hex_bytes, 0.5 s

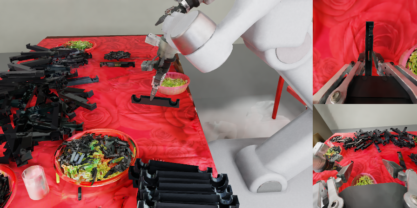R 12 267 1126, -78 56 -26, -32 0 95, 88. L -18 495 919, -30 95 6, 21 0 98, 22. Camera 551, 0 50 87, 100 0 0

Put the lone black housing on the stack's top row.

8008008008008008000006AF2D95A58298057BBFFF
